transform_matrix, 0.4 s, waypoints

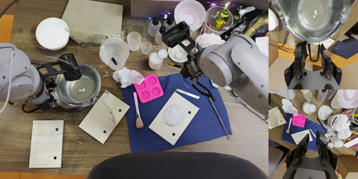R 475 -117 161, 26 22 -94, 64 -77 0, 23. L 362 268 172, 4 -8 -100, -87 -49 1, 41. Camera 181 25 992, 25 1 -97, 5 -100 0
right matrix: 0.725 0.636 0.263 0.475 0.598 -0.772 0.217 -0.117 0.341 0.000 -0.940 0.161; gripper: 0.023
left matrix: 0.490 -0.871 0.037 0.362 -0.867 -0.492 -0.076 0.268 0.084 0.005 -0.996 0.172; gripper: 0.041

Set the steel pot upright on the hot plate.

right matrix: 0.725 0.636 0.263 0.475 0.598 -0.771 0.216 -0.117 0.341 0.000 -0.940 0.161; gripper: 0.024
left matrix: 0.254 -0.967 0.017 0.395 -0.964 -0.255 -0.080 0.300 0.082 0.004 -0.997 0.169; gripper: 0.000
